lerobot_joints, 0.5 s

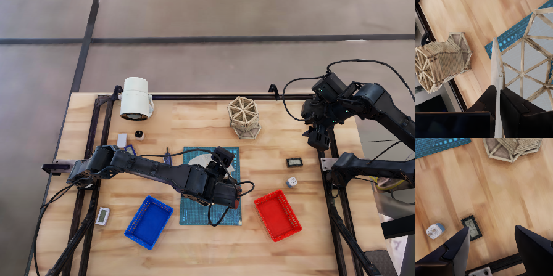R joints -44 58 66 -80 -9 -25, 111 -311 225, 10 33 -94, 95 -31 -1, 39. L joints -15 127 119 -70 -40 23, -10 -20 183, 58 -33 -74, -61 42 -67, 3. Camera -305 15 1054, 42 0 -91, -1 -100 0
{"right_j1.pos": -43.5, "right_j2.pos": 58.2, "right_j3.pos": 66.3, "right_j4.pos": -80.3, "right_j5.pos": -8.8, "right_j6.pos": -24.7, "right_grip.pos": 49, "left_j1.pos": -14.5, "left_j2.pos": 126.7, "left_j3.pos": 118.9, "left_j4.pos": -69.9, "left_j5.pos": -40.2, "left_j6.pos": 23.4, "left_grip.pos": 3}

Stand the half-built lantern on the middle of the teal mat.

{"right_j1.pos": -43.5, "right_j2.pos": 58.2, "right_j3.pos": 66.3, "right_j4.pos": -80.3, "right_j5.pos": -8.8, "right_j6.pos": -24.7, "right_grip.pos": 51, "left_j1.pos": -14.5, "left_j2.pos": 124.4, "left_j3.pos": 111.8, "left_j4.pos": -62.7, "left_j5.pos": -39.8, "left_j6.pos": 26.2, "left_grip.pos": 0}
